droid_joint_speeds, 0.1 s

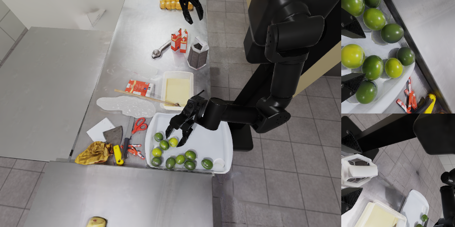R joints -35 -66 33 -113 -32 4 97, 286 -178 275, -46 62 -64, 81 59 -1, 61. L joints 11 24 20 -118 83 43 78, 376 476 64, 35 47 -81, 80 -60 0, 64. Camera 366 705 857, 4 -44 -90, -100 -7 -1

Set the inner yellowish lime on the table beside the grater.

[0.00, 0.00, 0.00, 0.00, 0.00, 0.00, 0.00, 0.40, 0.04, -0.02, -0.05, 0.12, -0.17, -0.09, -0.20, 0.40]
